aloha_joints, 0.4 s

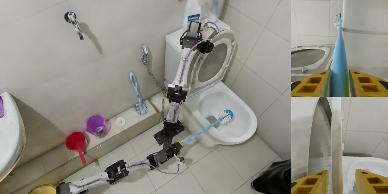R joints -51 98 127 -68 35 18, 181 -723 673, -4 -87 -50, -100 -1 10, 31. L joints -101 194 155 40 -11 85, -104 -384 201, 1 -100 2, -8 -2 -100, 20. Camera -320 -23 1368, 48 -26 -84, -53 -85 -5
[-1.755, 3.382, 2.709, 0.699, -0.192, 1.491, 0.21, -0.884, 1.707, 2.223, -1.178, 0.618, 0.312, 0.33]

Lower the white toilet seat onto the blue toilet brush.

[-1.755, 3.380, 2.706, 0.699, -0.192, 1.491, 0.00, -0.884, 1.715, 2.239, -1.201, 0.616, 0.310, 0.11]
